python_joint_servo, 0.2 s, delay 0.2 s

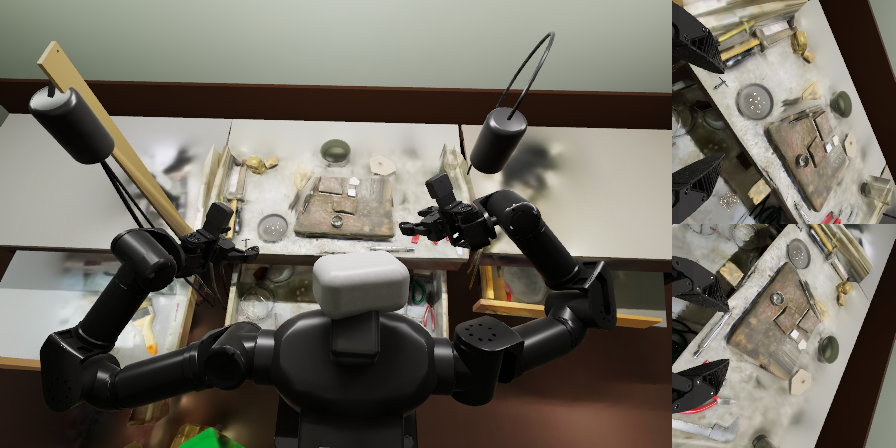R joints -55 -62 27 -126 -142 72 -61, 415 -156 240, 53 38 -76, 59 -81 1, 58. L joints 50 70 80 -143 107 73 13, 355 310 206, 61 -28 -74, -52 -85 -11, 92. Camera -132 16 1151, 50 3 -87, 5 -100 -1
right.servo_j([-0.967, -1.080, 0.467, -2.198, -2.471, 1.263, -1.064])
right.gripper.move(0.058)
left.servo_j([0.876, 1.218, 1.403, -2.501, 1.862, 1.270, 0.225])
left.gripper.move(0.092)

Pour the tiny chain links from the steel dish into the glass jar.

right.gripper.move(0.060)
left.servo_j([1.001, 1.667, 1.260, -2.303, 1.898, 1.212, 0.384])
